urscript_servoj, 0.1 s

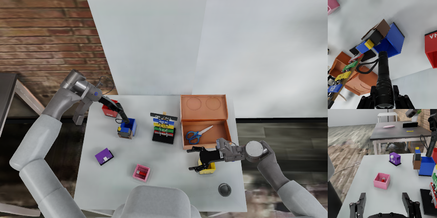R joints 32 81 -55 -108 62 -10 63, 290 -131 191, -9 96 -26, 99 7 -9, 70. L joints -94 42 91 -62 134 -61 72, 519 196 207, 3 -49 -87, 72 62 -32, 33. Camera 15 -21 1214, 45 1 -89, 2 -100 0
servoj([0.5610, 1.4054, -0.9622, -1.8866, 1.0756, -0.1733, 1.1011]) # right
rq_move(2) # right
servoj([-1.6473, 0.7315, 1.5897, -1.0829, 2.3454, -1.0562, 1.2601]) # left
rq_move(137) # left

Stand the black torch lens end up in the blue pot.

rq_move(0) # right
servoj([-1.6461, 0.7339, 1.5907, -1.0858, 2.3432, -1.0550, 1.2577]) # left
rq_move(255) # left
